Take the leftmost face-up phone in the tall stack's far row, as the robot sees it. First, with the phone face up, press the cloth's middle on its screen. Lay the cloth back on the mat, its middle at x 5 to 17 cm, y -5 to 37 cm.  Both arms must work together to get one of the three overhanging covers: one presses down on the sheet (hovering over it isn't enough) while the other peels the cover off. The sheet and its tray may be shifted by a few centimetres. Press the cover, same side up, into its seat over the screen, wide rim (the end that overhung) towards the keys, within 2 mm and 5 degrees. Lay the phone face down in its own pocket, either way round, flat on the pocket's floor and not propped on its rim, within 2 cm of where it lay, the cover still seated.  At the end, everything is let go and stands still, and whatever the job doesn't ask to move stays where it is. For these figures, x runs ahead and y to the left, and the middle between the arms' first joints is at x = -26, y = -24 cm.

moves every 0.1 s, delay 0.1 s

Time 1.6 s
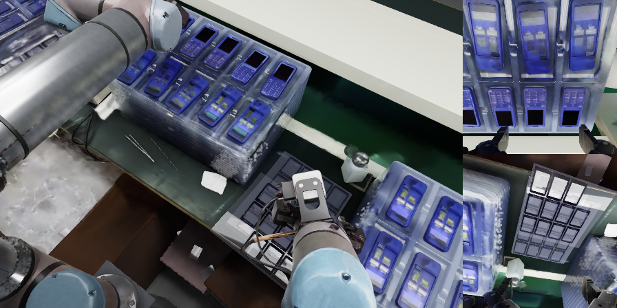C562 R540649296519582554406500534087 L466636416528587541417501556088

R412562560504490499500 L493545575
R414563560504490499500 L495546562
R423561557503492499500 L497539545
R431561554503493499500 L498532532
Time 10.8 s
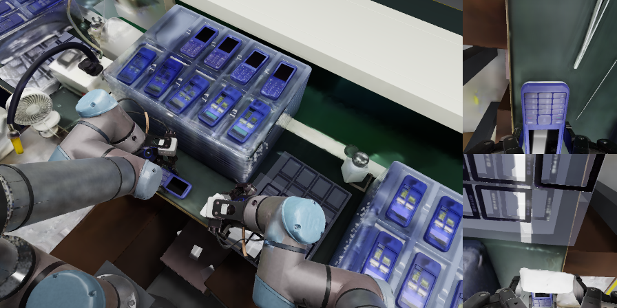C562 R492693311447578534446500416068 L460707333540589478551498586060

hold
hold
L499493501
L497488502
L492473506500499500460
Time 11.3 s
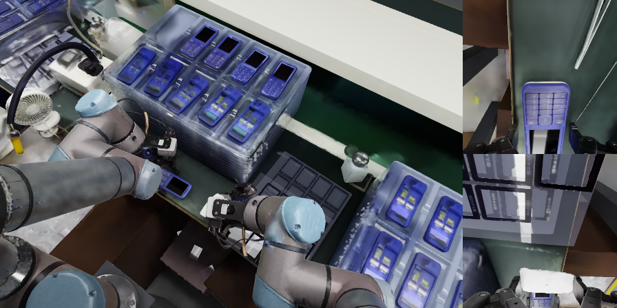C562 R492693311447578534446500416068 L460707333540589478551498586066

L487460511500499501460
L478444519500496502460
L470433526501493503490
R495501503 L464424532501491504467
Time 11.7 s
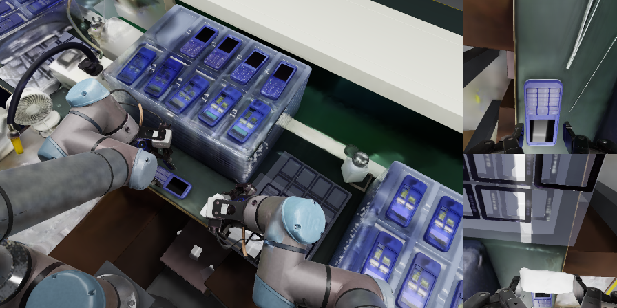C562 R492693311447578534446500416068 L457698336540589479549499587045

R490501507 L460419536502489505483
R475503518500499501490 L459419536502489505495
R461504528 L460422535502489505494
R446506539500498500490 L464431531501490504500
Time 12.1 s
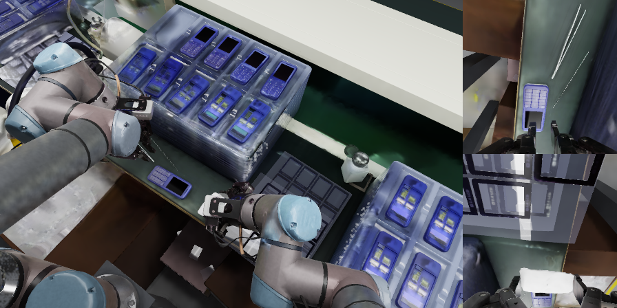C562 R489693313447578533447500415068 L448680344538591483542499591021

R434508547500497500490 L469440527501491504500
R434509546 L476454521501493503500
R437510544 L482466515501495502500
R450515534 L489478510500497501500
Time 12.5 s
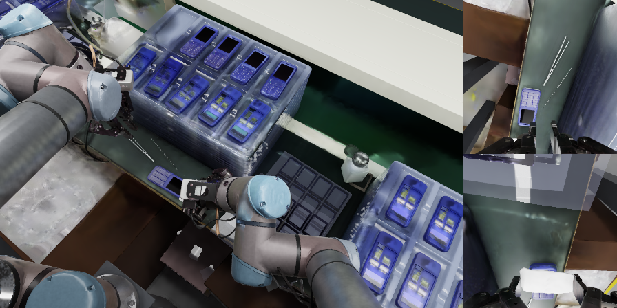C562 R476695323446578532448499414068 L441665351536592487535499594020

R463520525 L493487506
R476523516 L496493503
R485524510 L498497502
R492522506
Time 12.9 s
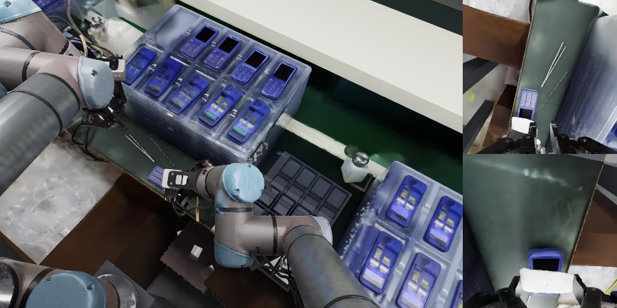C562 R466699330446578532449499414068 L439661353536592488533499594020

R495519503
R497516502
R499514501
R499510501
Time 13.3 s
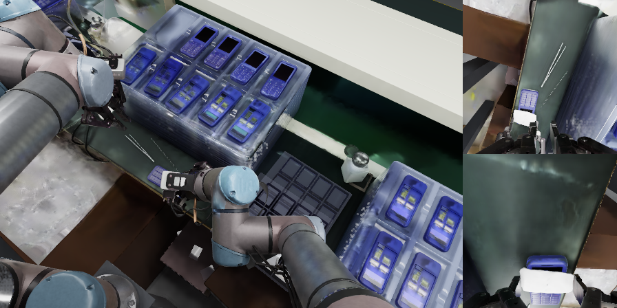C562 R464704331446578532449499414068 L438661353536592488533500594020

R500507501
R500504500
R500503500
R500503499
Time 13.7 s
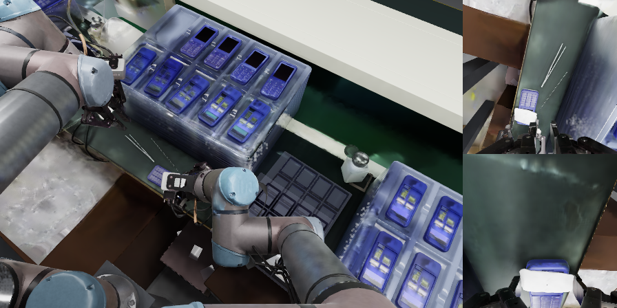C562 R464706331446578532449500414068 L438661353536592488533500594020

R500503499
R500502499
R500502499
R500502499
R500502499
R500502499
R500502499
R500502499
R500502499
R500502499
R500496499
R500490499
R505483496499504500490
R511477493500509500490
R525480485500522500490
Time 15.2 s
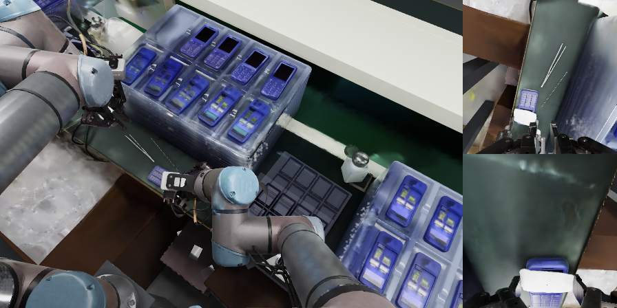C562 R464704331446578532448499414068 L438661353536593488533500594020

R538486478500533500490
R546492474500540500490
R550496471500544500490
R546500474501539500490
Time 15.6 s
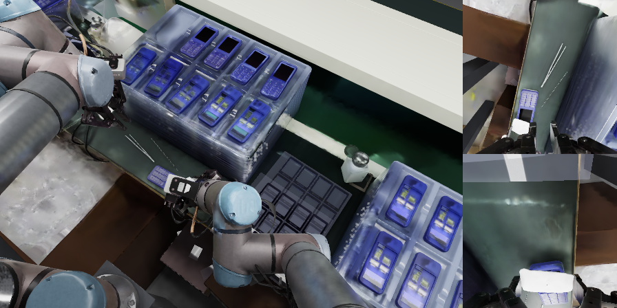C562 R472701326455578543430499428068 L438661353536593488533500594020

R540504477501534501490
R528513483501524501490
R518521489501516501490
R510523494500509500490
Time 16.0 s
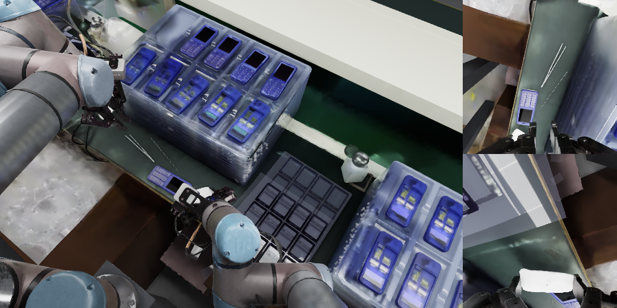C562 R482702321469578554413499451068 L438661353536593488533500594020

R505523496500505500490
R502517498
R501511499
R500506499500500500517
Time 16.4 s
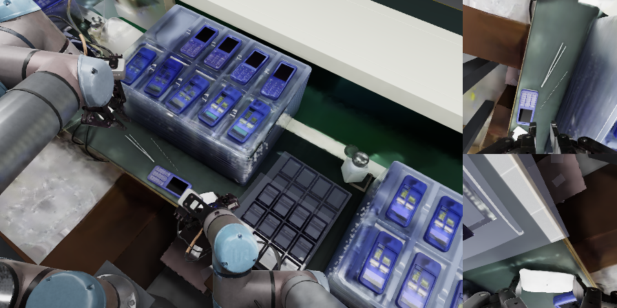C562 R484707320472578556410499457068 L438661353536592488533500594020

R500503499500500500517
R500501499500500500517
R500500499500500500517
R500500499500500500517
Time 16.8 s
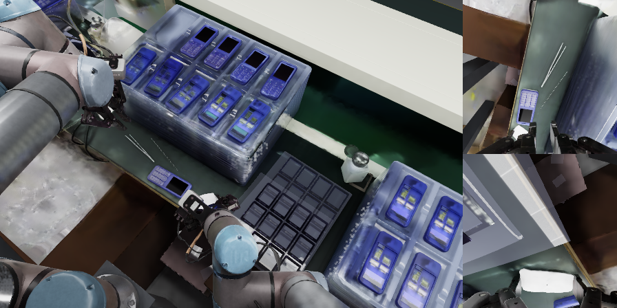C562 R484708320472578556410499457075 L438661353536592488533500594020

hold
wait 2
R501492499
R502485498
R509471492498502499460
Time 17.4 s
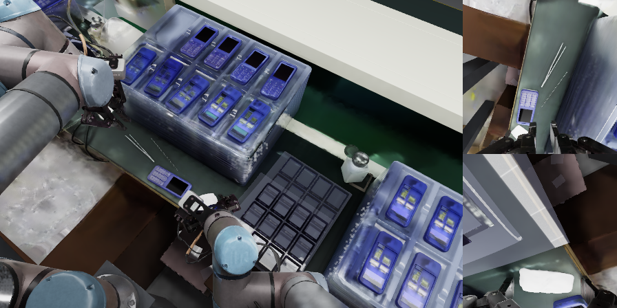C562 R484708319472578556410499457085 L438661353536592488533500594020

R515459487496503499460
R536458474487510496460 L504500496501501502500
R555461462478516494490 L509500492502502503500
R571466452470522492460 L521500481503504506500
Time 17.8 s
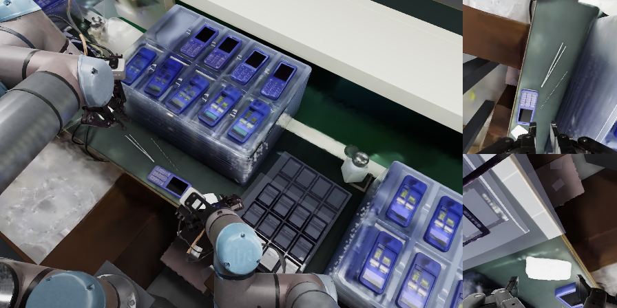C562 R488700316475581554408499460067 L439661353536593488533500594020

R582470444465526490460 L533501471505507509500
R580476450461524493460 L549501456507510514500
R576482457458521496460 L562501444509513517500
R564492473453515504462 L573501435511515519500
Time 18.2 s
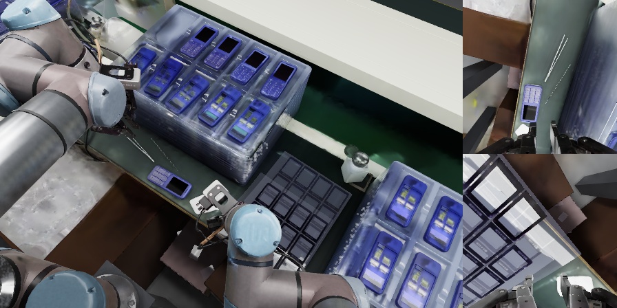C562 R506694305490594532402497479032 L446661346528595489538499592020

R554500487450511511475 L579501429512516520500
R546507499447507517489 L582503427514514517500
R540512507446505521495 L583504427516513514500
R535513511449504521500 L583506429517510507500
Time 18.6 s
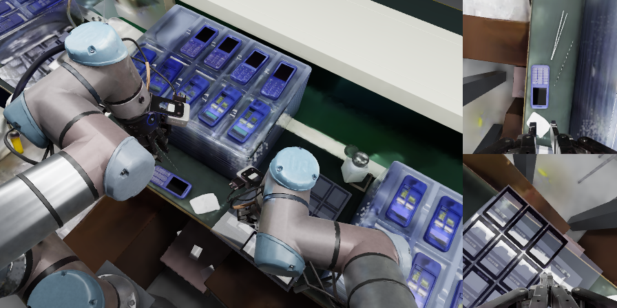C562 R520694301485599493401485493001 L465661330511599496550498587020

R531512512453503521500 L583508432519507501500
R524517511464502516500 L583510434520505495500
R519522510474502512500 L584511435521503490500
R512523508485501507500 L584513436521502487500
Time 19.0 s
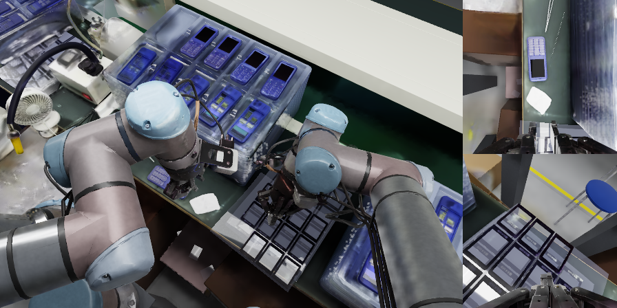C562 R527697303469585457405468505000 L486663314508599510556487582020

R508523506492501504500 L583514436522502485500
R505520504496501502500 L575521438524502482500
R503517502 L567528440526502480500
R501512502 L551543443530502477500
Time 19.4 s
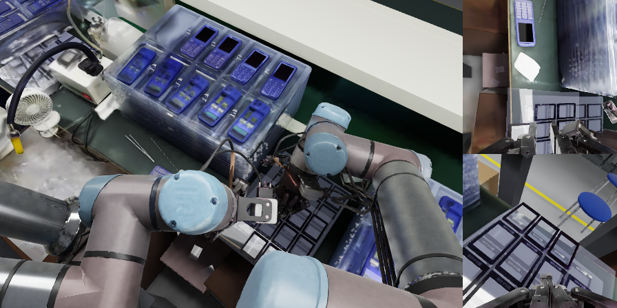C562 R530703304465579449407465509000 L505667299518594529555466576020

R501508502 L537555446534501474500
R500504501 L525560452534501473500
R500502501 L517561458534502473500
R500502501 L512558466529502476500
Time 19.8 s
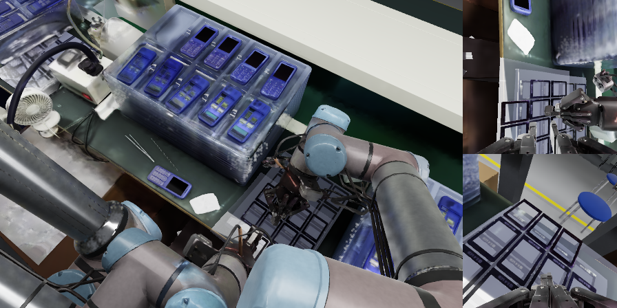C562 R530705305465579449407464509000 L515679286534578552546438563020

R500502501 L509554472525503479500
L507550478520502483500
L506547482517502486500
L504538487513501489500
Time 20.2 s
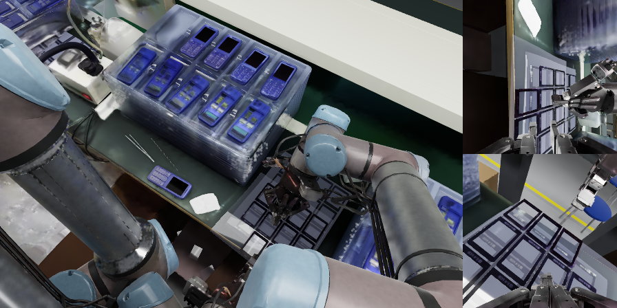C562 R530705305465579449407465509000 L518693278547558567534418547020

L503531491510501492500
L502520494506501495500
L501512497504501497500
L500506499
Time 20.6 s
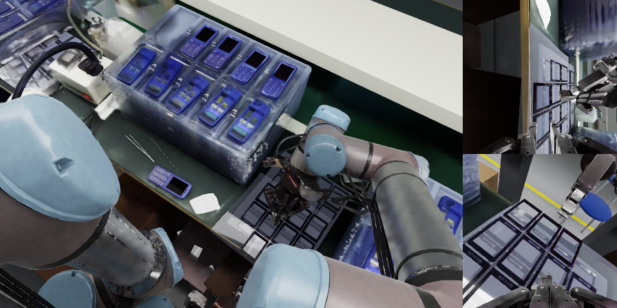C562 R530705305465579449407465509000 L519701275551548571528412539020

L500503500
hold
hold
hold
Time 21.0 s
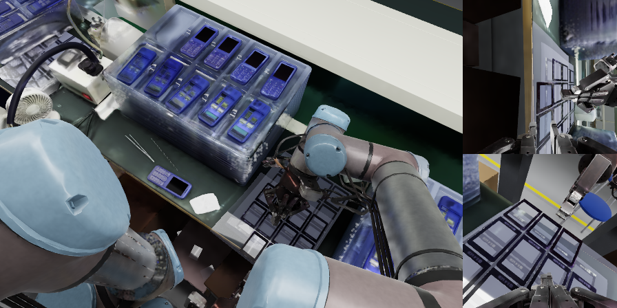C562 R530705305465579449407465509000 L519702275552546572527411537020

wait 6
L503503500
L505506500
L509509502
L513511503
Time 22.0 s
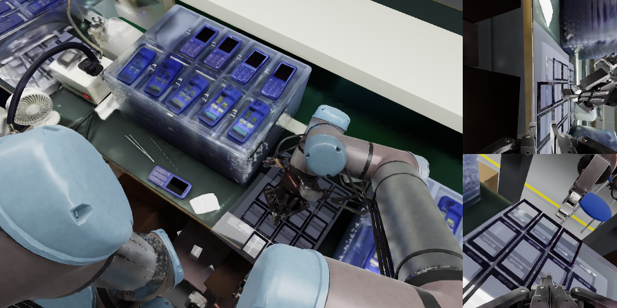C562 R530705305465579449407465509000 L519703275552546572527411537020

L513509505
L512507507
L508504506
L505502504
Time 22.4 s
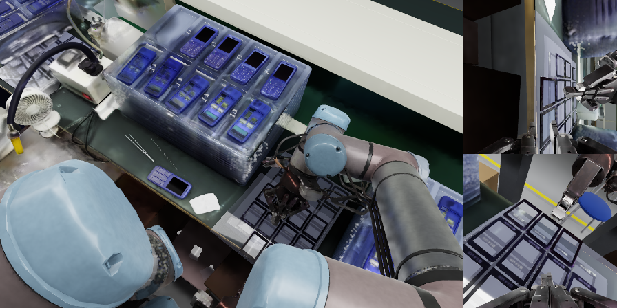C562 R530705305465579449407465509000 L522705276552546572527411537020

L504498503
L503495504
L503493504
L504491504
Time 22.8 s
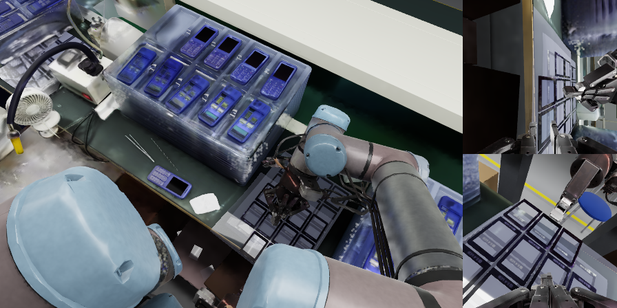C562 R530705305465579449407465509000 L523705277552546572528411537020

L503493503503500498500
L502495502506500495500
L502497501512500491500
L501498500517500488500
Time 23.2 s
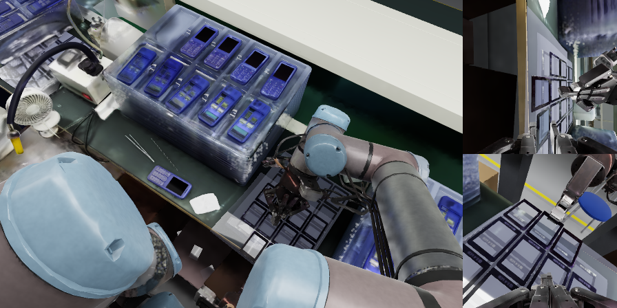C562 R530705305465579449407465509000 L524703278553544573526410535020

L501499500518500488500
L501499499516501489500
L501499499511501492500
L500499499507501495500
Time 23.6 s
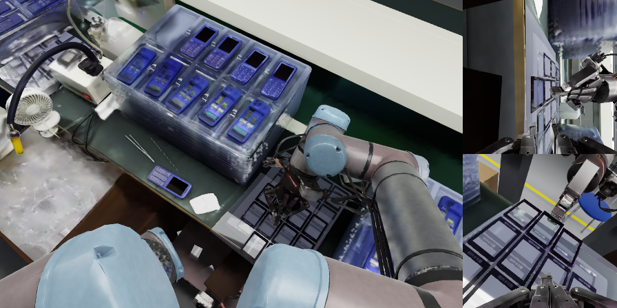C562 R530705305465579449407465509000 L524703279556529578517404523020

L500500499504500497480
L501500500502500499480
L501500500501500500480
hold
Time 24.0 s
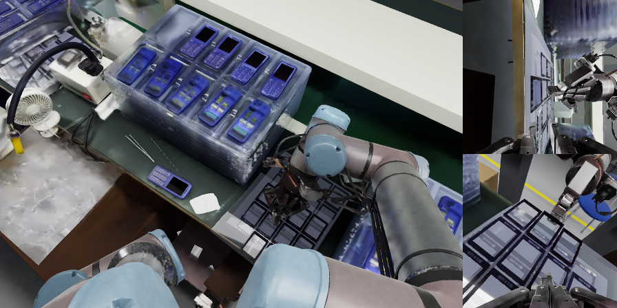C562 R530705305465579449407465509000 L524703278557523579514403518014

L501499500497500502492
L500497501494500504500
L501493502489500508500
L502490503485500512500
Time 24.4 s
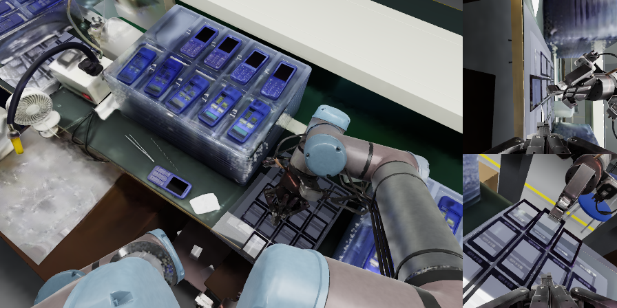C562 R530705305465579449407465509000 L524702278557525578516403520002

L504485507484500512499
L506481511485500511499
L507481511488500509499
L507482511491500506499
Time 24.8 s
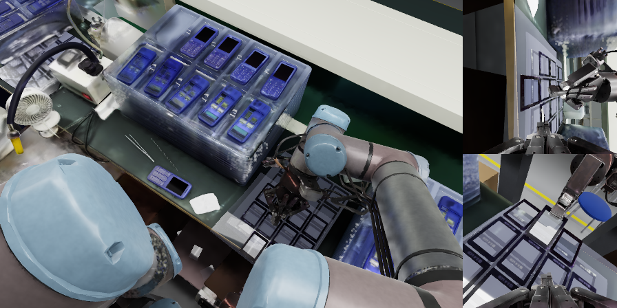C562 R530705305465579449407465509000 L525699280553539575524408531002

L505487509494500504499
L503491506496500502499
L502495503
L501497501
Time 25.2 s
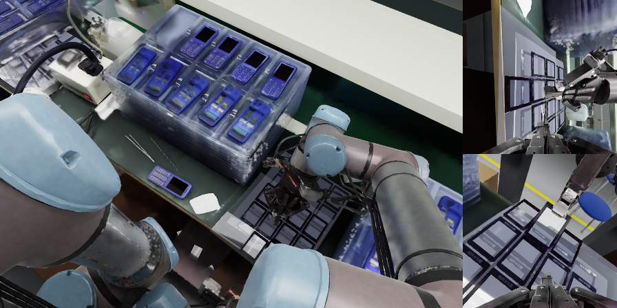C562 R530705305465579449407465509000 L526696282552546573528411536002

hold
hold
hold
hold
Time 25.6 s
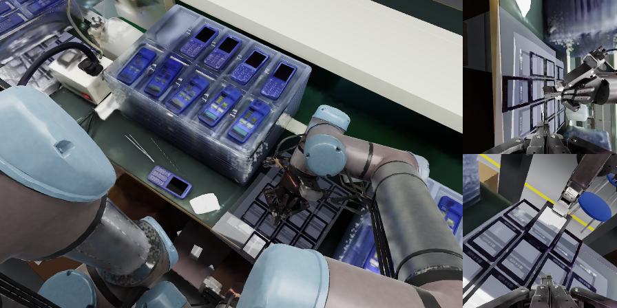C562 R530705305465579449407465509000 L527695282552546572528411537002

hold
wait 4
L498494503
L496487505
R501495502 L492474510495500504499
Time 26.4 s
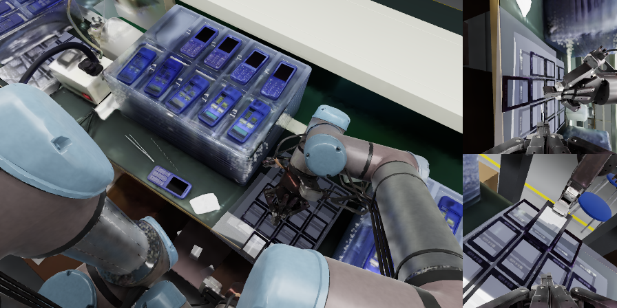C562 R530705305465579449407465509000 L526695282552547572528412537002

R502488504 L488463514490500507499
R504476506502499500500 L482455517478500516499
R506465507503498500500 L478449519468500523499
R507463505513491498500 L473446521460500528499
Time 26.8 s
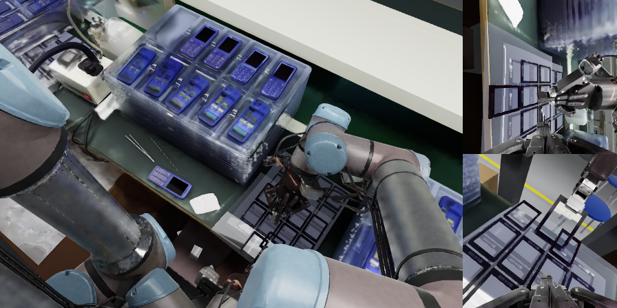C562 R530703305465578449407464509000 L524688285548556568534417544002

R507466502522485496500 L469444523455501530499
R506471498533478494500 L459446531456501528499
R505475495541473492500 L450450539458501525499
R505477494546469491500 L435457551463500521499
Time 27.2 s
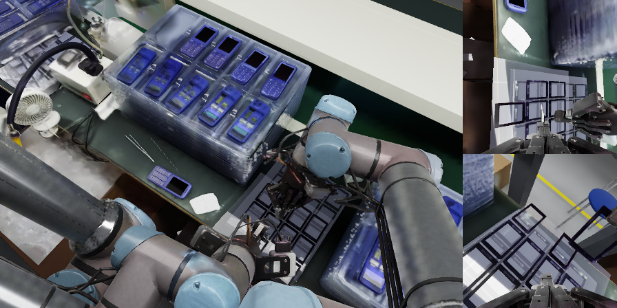C562 R532695306472587459406466494000 L516677292528586544551448569002

R505478493549468491500 L424463560468499518499
R498479492548467493540 L417470565472501515499
R492480492547467495540 L413475568476503513499
R469481492543465503540 L419483562482511508499
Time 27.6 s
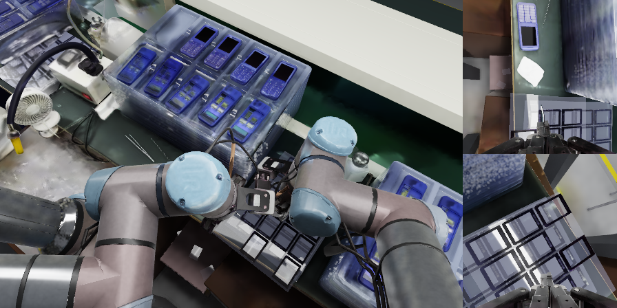C562 R532690304484598490411482459000 L499668305511598518557479579002

R447483493539463511540 L425490556487519503499
R426485495533462516540 L436498545493530496499
R412487498529462520535 L445504537499540489499
R407492509522468518540 L453509531503547484499
